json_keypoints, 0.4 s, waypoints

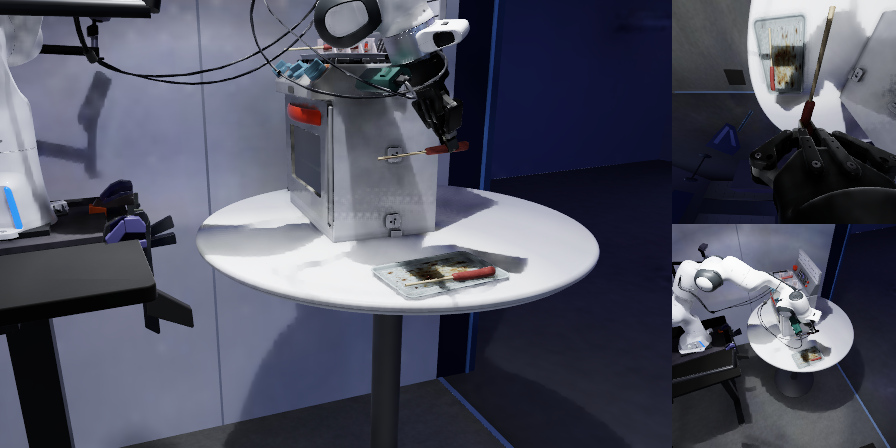R 713 -337 230, 41 -4 -91, 10 99 0, 12. Camera 134 -1094 367, 41 86 -29, 90 -43 0
{"arm": {"points": [663.6, -332.0, 338.9, 711.4, -352.9, 229.7, 714.6, -321.3, 229.6]}}

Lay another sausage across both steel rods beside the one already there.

{"arm": {"points": [626.9, -221.9, 480.9, 670.8, -241.8, 369.9, 675.2, -210.0, 370.5]}}
